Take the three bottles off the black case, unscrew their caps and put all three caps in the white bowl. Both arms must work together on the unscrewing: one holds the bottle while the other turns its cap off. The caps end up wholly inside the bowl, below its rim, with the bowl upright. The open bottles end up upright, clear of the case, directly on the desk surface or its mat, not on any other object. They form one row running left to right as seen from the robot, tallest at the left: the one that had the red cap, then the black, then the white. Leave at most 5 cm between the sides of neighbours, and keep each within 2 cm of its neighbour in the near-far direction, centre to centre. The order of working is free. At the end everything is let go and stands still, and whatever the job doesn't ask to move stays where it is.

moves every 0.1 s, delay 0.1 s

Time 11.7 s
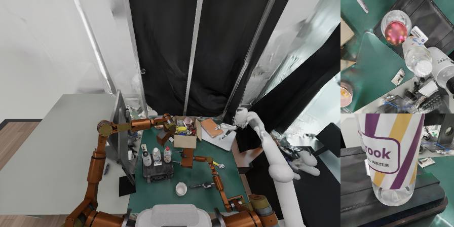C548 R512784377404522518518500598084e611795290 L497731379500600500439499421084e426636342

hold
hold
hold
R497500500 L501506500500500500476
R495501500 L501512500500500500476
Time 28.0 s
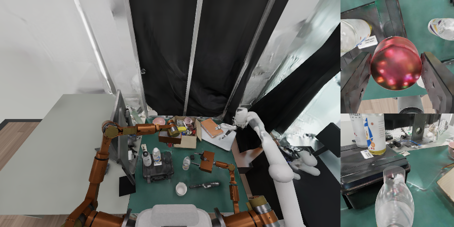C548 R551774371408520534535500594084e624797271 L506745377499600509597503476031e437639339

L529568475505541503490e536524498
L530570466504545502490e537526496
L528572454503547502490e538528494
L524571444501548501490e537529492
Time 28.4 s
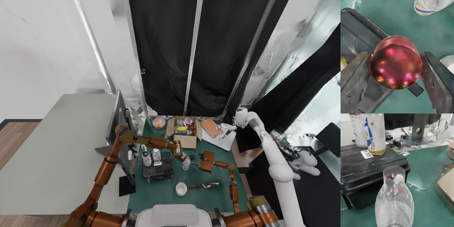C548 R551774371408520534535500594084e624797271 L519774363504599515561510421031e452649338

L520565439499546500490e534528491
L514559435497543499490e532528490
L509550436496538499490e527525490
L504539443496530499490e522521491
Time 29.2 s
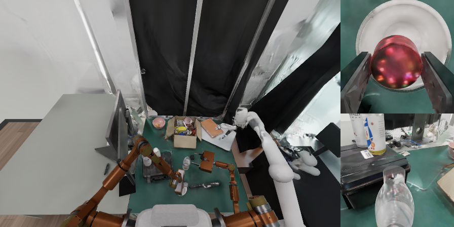C548 R551774371408520534535500594084e624797271 L527807324515599500478504403031e470665333

hold
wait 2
L501520502499502499490e501519506
L501556501498508497490e503552515
L498564495497509497490e503560515
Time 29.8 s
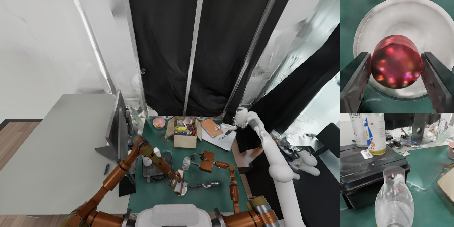C548 R551774371408520534535500594084e624797271 L528817326518598499473504404031e471671335

L497535493498504499490e501532507
L499509496
hold
hold
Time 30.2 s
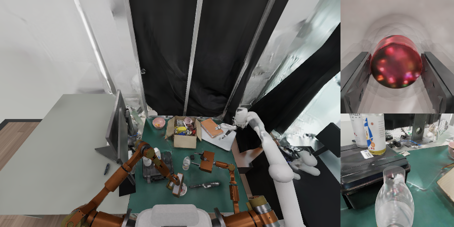C548 R551774371408520534535500594084e624797271 L526827323518598496469502405031e471683337

hold
hold
L500500500500500500514
L500500500500500500506
hold
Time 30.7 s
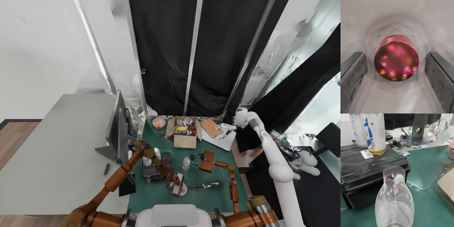C548 R551774371408520534535500594084e624797271 L526827323518598496469502405040e471683337

hold
hold
hold
hold
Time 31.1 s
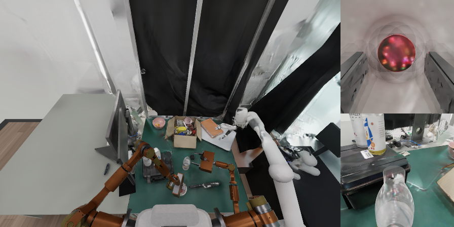C548 R551774371408520534535500594084e624797271 L526827323518598496469502405038e469679338

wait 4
L498486500499499500500e493489505
L494448498498497499500e477460510
L489405492498496498500e459426510
L482376481499498498500e443405502
L474375470500502497500e437406490
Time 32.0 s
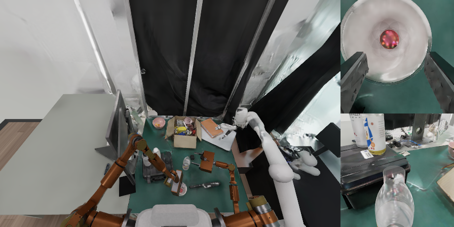C548 R551774371408520534535500594084e624797271 L521792318520598494473499404038e456658339

L469393467502505497500e440420483
L478435477503504498500e460452485
L490474491e483481493
L498495499
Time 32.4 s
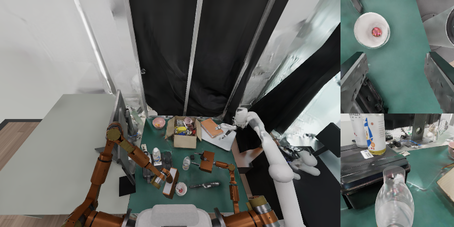C548 R551774371408520534535500594084e624797271 L512762308523597495468503405038e439634335

hold
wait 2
L499498522501496501500e493501504
L490493575505486505500e479500510
L469485627507475510500e464499515
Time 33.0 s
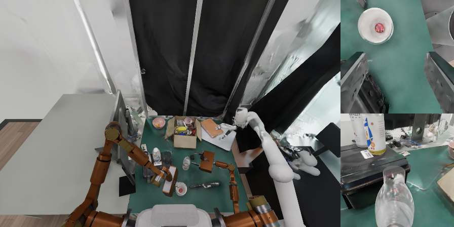C548 R551774371408520534535500594084e624797271 L510760322519598500477505403038e433634337

L441478645503469512500e453500517
L423474630497469511500e450502516
L423478597493474508500e457504513
L446485555494483504500e471503508
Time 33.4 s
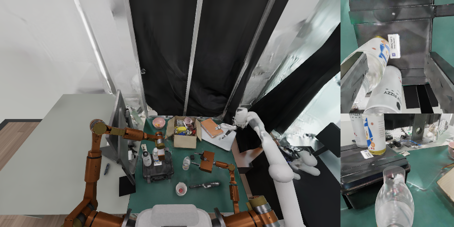C548 R551774371408520534535500594084e624797271 L480751377501600503519503402038e417634342

L479494520498493501500e488501503
L496499503
hold
hold
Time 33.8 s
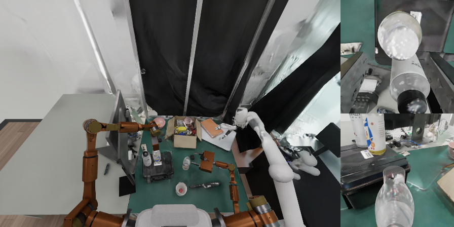C548 R551774371408520534535500594084e624797272 L474749381499600501525501403038e412635344

hold
R495500502499500500500e500500503
R479501507497501499500e498500510
R459501513496502499500e495500518
R444500515496502499500e492499525
R433500515497503499500e490498531
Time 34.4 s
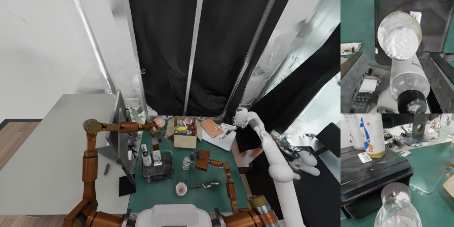C548 R535776375409524535537506593084e623796278 L474749381499600501525501403038e412635344

R425499510499503498500e490496534
R424496506501503499500e490495538
R430495501503502499500e491493536
R438494495504501500500e491492534
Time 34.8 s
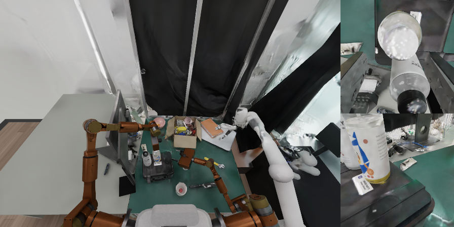C548 R504775378412525539542506591084e618795292 L474749381499600501525501403038e412635344

R447493493506500501500e492492529
R461495491505499501500e495494521
R478496494e497496513
R492498498e499498505
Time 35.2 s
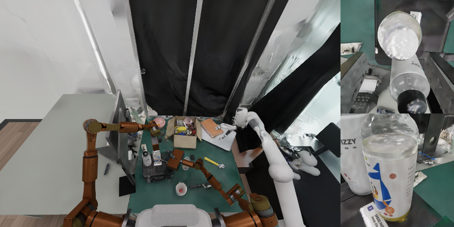C548 R487773374411522540541501591084e616792301 L474749381499600501525501403038e412635344

hold
hold
hold
hold
R498505501 L500503499500500499522
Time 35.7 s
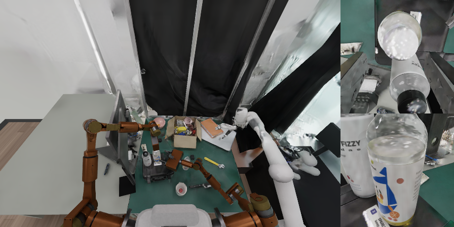C548 R486773374411522540541501591084e615792302 L474749381499600501525501403038e412635344

R495511502 L500506499500500499522
R495513503 L500507499500500500507
R495513502 L500508499
R495512502 L499508499
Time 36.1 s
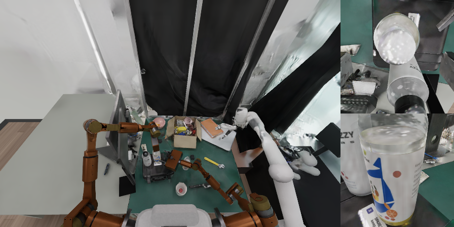C548 R485778376411522541542501591084e615792302 L474752380501600500524500403060e412635344

R496509502 L499506499
R494504503 L500504500
R491501504 L500504500
R491500504 L500504499
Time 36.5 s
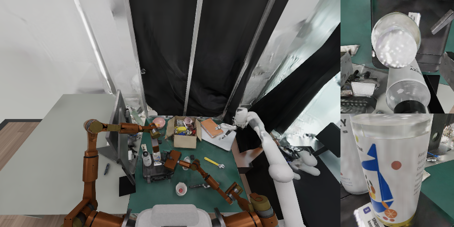C548 R482780377411522540542501591084e614792303 L474754380501600500524500403060e412636345

R492500504 L500503499
R493500503 L500503500
R493500503 L500503500
R494500502 L500502499
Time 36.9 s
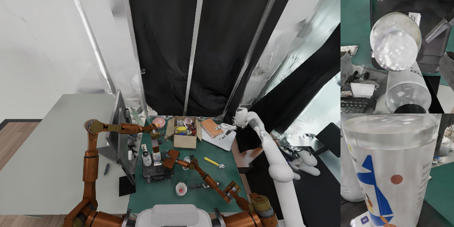C548 R479780379411522540542501591084e611791305 L474755380501600500524500403060e412637345

R495499502 L500502500
R495499502 L499502500
R495500502 L500502500
R496500502
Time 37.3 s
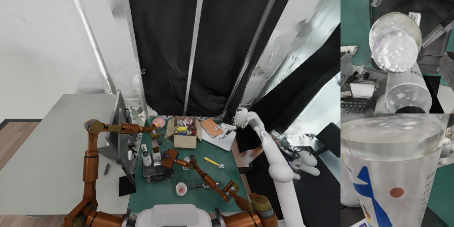C548 R477780379411522540542501591084e609791306 L474756380501600500524500403060e413637345

R496500502 L500501500
R497499502 L499502500
R497500501
R497500501 L500501499
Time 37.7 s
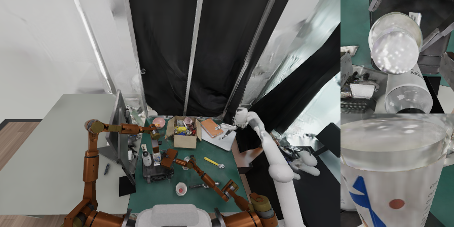C548 R476780380411522540542501591084e608790306 L474756380501600500524500403060e413637345

R498500501
R498499501 L500501500
R498500501
R497500500
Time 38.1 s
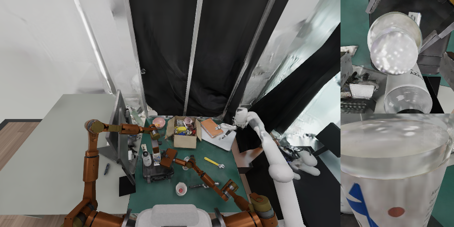C548 R475780381411522540542501591084e607790307 L474757380501600500524500403060e413637345

R497500500 L500501500
R498500501
R498500501e502498505 L500501500
R498500501 L500501500
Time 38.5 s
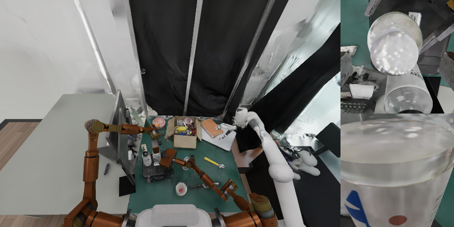C548 R473780380411522540541501591084e606790307 L474757380501600500524500403060e413637345

R498499501 L500502500
R498500501
R499500501501500501467
R500500500501500501467
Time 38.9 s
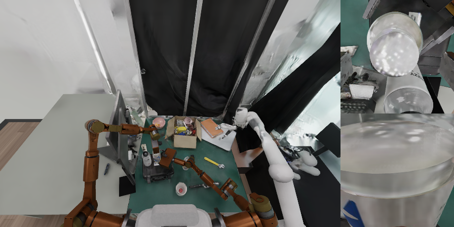C548 R473780381411521540541501591065e606790309 L474757380501600500524500403060e413638346

R499499499500500500486
R500500500500500500490
R500500500500500500490
R500500500500500500490
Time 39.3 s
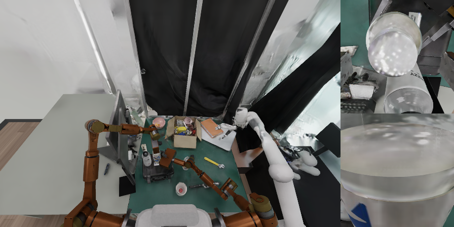C548 R473780381411521540541501591062e606790309 L474757380501600500524500403060e413638346

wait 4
L499506501
L499512501
L499514501
L499512502
L499507501500500500468
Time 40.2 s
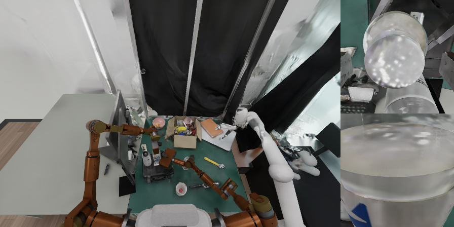C548 R473780381411521540541501591062e606790309 L474763380501600500524500403060e414640347

L500501500500500500468
L500500500500500500487
L500500500500500500491
L500500500500500500491
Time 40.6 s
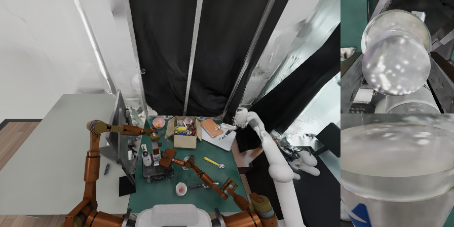C548 R473780381411521540541501591062e606790309 L474763380501600500524500403039e414640347

L500500500500500500490
L500500500500477500490
L500500500500453500490
L500499500500447500490
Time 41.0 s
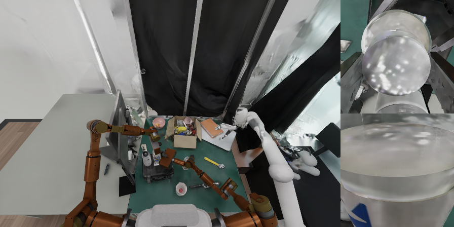C548 R473780381411521540541501591062e606790309 L474763380501600500557500418039e418638345

L500499501500448500490
L500500501500448501490
L500500501500447501490e514495492
L501497500500463500490e500498499
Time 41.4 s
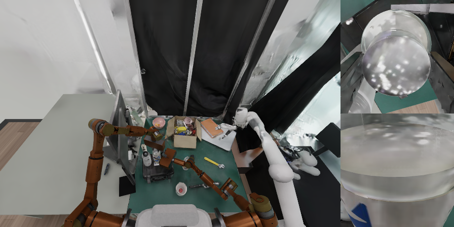C548 R473780381411521540541501591062e606790309 L474763380500600500599500486039e427633340

L500497500500478500490
L500496500500481500490
L500496500500481500490e495499501
L500498500500466500490e500498499
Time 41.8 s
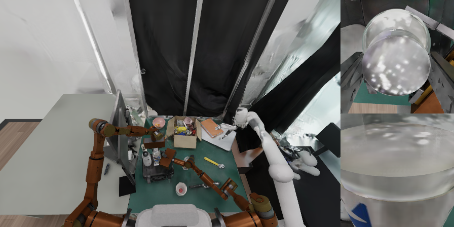C548 R473780381411521540541500591062e606789309 L474762380500600500598500518039e430632338

L500500500500452500490
Re503498505 L500499501501448500490
Re503498505 L500499501501447500490e515496490
L500493500500471501490e496497499
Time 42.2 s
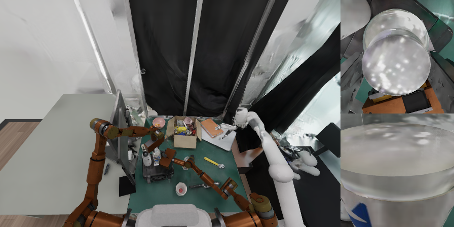C548 R473780381411521540541501591062e607789309 L474761380501600500557499582039e433630335

L500488500500495500490
L499492501
R500496500 L499492500
R500491500 L500488500e480500507
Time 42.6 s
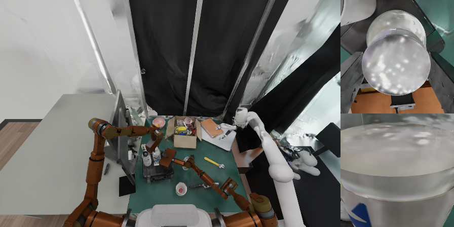C548 R473780381411521540542501591062e607789310 L474758380500600500553500585039e430629335

R500490500 L500486500e476501509
R500489500 L500487500
R499488500 L500486500
R499488500 L500486500e483500505
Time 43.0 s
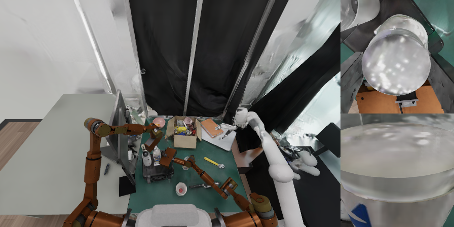C548 R473777381411522540542500591062e606789310 L473753380500600500553500585039e424628336

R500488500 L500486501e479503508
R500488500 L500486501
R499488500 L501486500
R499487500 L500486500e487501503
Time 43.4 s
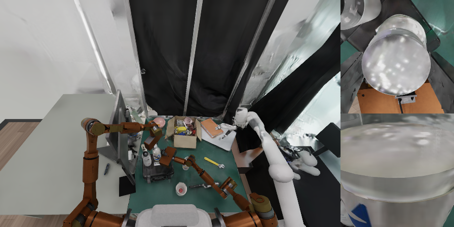C548 R473772381411521541542501591062e605788311 L473747380500600500553500585039e419628337

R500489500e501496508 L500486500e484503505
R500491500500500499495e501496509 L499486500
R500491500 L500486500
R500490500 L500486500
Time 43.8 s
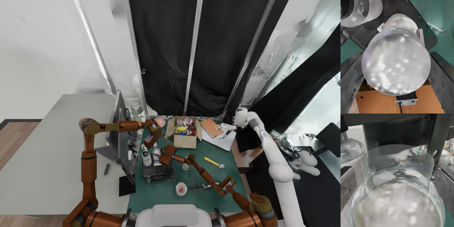C548 R473766381411520541542500591053e604787313 L473741380500600500553500585039e414627337

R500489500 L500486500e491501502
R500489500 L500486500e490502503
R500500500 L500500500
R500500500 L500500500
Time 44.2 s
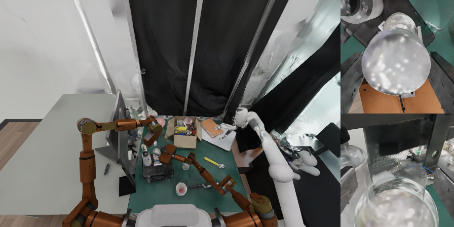C548 R473763381411521541542501591052e603786314 L474736380501600501553499585039e411627337

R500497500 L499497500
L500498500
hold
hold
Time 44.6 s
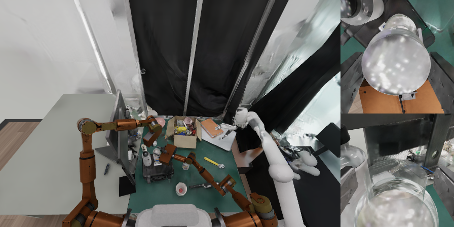C548 R473763381411521541542500591052e603786314 L473736380500600500553500585039e411627337

R500500500500500500532
R500500500500500500532
R500500500500500500513
hold
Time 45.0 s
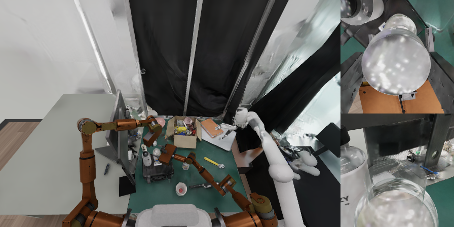C548 R473763381411521541542501591084e603786314 L473736380500600500553500585039e411627337

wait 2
R500504500 L500494500
R500509500 L500488500
R500511500 L500486500
R500511499 L500486500
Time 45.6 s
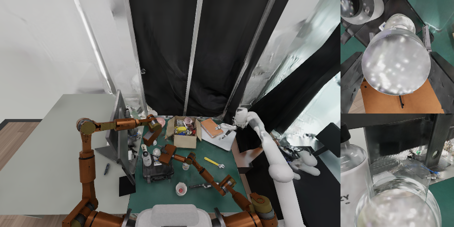C548 R473765381411521541542501591084e603786314 L473732380500600500552500585039e410626336

R500510500 L500486500e493501501
R500507500 L500490500e493503503
R500510500 L500496501
R500513500
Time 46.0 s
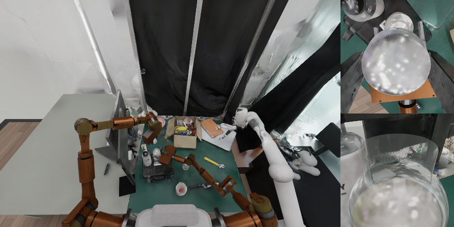C548 R473768381411521541542501591084e605787313 L473728380500600500553500585039e408625336

R500514500
R500514500
R500514499
R500514499
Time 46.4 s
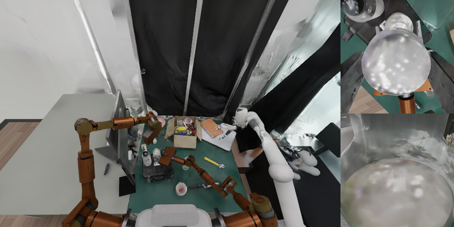C548 R472774381411521541542501591084e606788312 L473728380500600500553500585039e408626336

R500515500 Le496504504
R500514500 Le495504504
R500507500
R500502500
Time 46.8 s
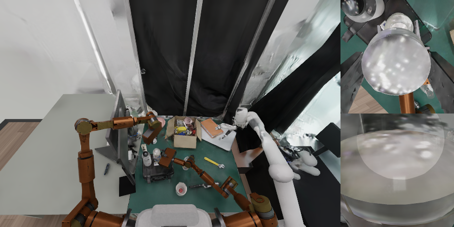C548 R472779381411521541542501591084e607788311 L473728380500600500553500585039e407626337

R500501500500500500467
R500500500500500500467
R500500499500500500486
R500500500500500500490
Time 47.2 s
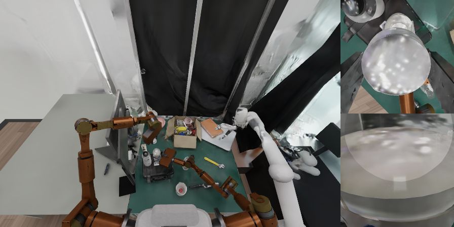C548 R472779381411521541542501591062e608788311 L473728380500600500553500585039e407626337

R500500500500500500490e503498503
R500500500500500500490
R500494500
R500488500
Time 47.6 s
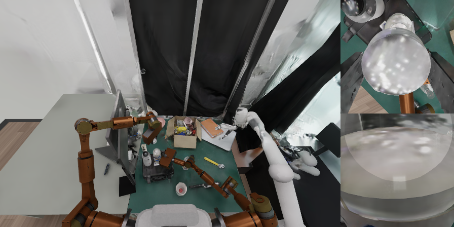C548 R473779381411521541542501591062e608788312 L473728380500600500553500585039e407626337

R500487499
R500486500
R500484501
R500484501
